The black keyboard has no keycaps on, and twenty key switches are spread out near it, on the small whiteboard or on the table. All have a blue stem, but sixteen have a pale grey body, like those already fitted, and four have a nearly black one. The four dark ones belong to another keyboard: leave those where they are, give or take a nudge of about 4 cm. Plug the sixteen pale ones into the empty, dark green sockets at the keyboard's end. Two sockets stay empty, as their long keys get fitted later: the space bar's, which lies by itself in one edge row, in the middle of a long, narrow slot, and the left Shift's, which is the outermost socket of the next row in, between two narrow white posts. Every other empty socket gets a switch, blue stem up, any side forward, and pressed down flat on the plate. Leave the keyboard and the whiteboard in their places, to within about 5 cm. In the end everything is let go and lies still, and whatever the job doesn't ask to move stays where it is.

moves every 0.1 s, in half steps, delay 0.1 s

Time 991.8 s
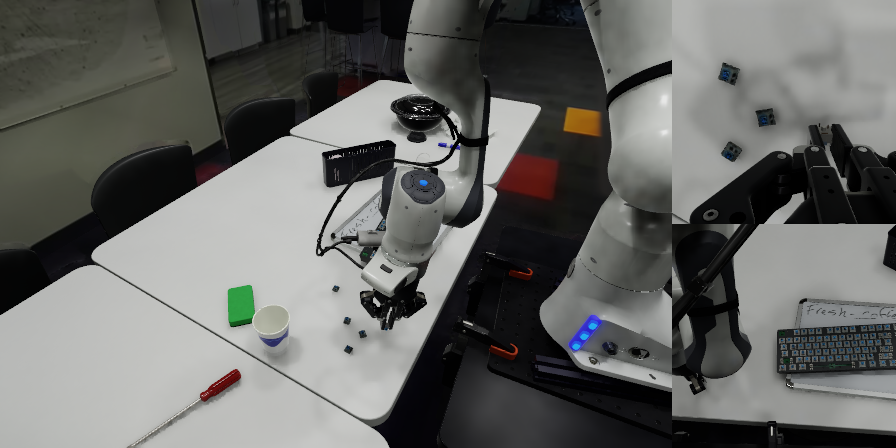C537 R523664378491600500600509499014e561501402

R500520527467542498490
R500520527468542496490
R500520527468540496490
R499522529470538497490
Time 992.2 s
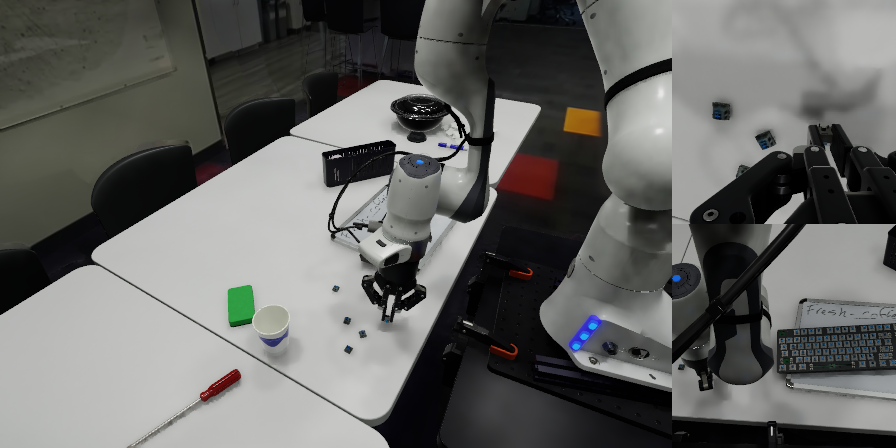C537 R525664382490598485596506473014e562504406

R496524520482522498490e445536483
R493528517486516498490e445542487
R493530510486516498490
R496534511489514496490
